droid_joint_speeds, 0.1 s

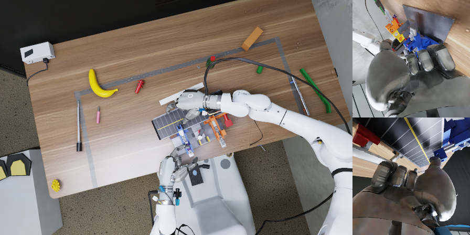R joints 4 -45 -86 -88 3 16 11, 511 66 121, -25 43 -86, -86 -51 0, 53, tips -68 -134 231, -66 -198 231, -28 -145 132, -7 -147 129, 13 -153 122. L joints 102 34 9 -138 5 9 9, 345 47 159, 18 -90 -41, 90 31 -29, 46, tips -71 140 219, -72 197 221, -33 152 123, -12 154 120, 8 159 113. Camera 404 98 1133, 10 -3 -99, -28 -96 0

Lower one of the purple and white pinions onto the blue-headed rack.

[0.00, 0.00, 0.00, -0.01, 0.00, 0.00, 0.00, 0.42, 0.000, 0.000, 0.000, 0.000, 0.000, 0.000, 0.000, 0.000, 0.000, 0.000, 0.000, 0.000, 0.000, 0.000, 0.000, 0.00, 0.00, 0.00, 0.00, 0.00, 0.00, 0.00, 0.50, 0.000, 0.000, 0.000, 0.000, 0.000, 0.000, 0.000, 0.000, 0.000, 0.000, 0.000, 0.000, 0.000, 0.000, 0.000]
